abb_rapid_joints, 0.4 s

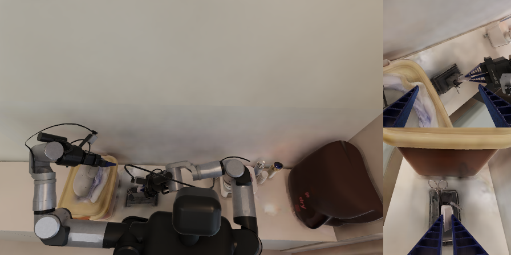R joints -104 -21 72 -102 -79 48 -75, 247 265 164, 0 71 -70, 100 6 6, 15. L joints 30 101 63 -78 132 100 107, 317 409 326, 30 -52 -80, -38 -84 40, 103. Camera -88 -20 1283, 55 4 -84, 6 -100 0
T_ROB_R: MoveAbsJ [-103.8,-21.3,71.6,-101.8,-79.0,47.8,-74.7], vmax, fine, tool0;
T_ROB_R: g_MoveTo 15.2;
T_ROB_L: MoveAbsJ [30.4,101.2,62.6,-78.4,132.1,100.0,106.6], vmax, fine, tool0;
T_ROB_L: g_MoveTo 103.4;

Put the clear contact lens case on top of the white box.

T_ROB_R: MoveAbsJ [-103.7,-21.3,71.7,-102.0,-78.7,47.8,-74.4], vmax, fine, tool0;
T_ROB_R: g_MoveTo 48.2;
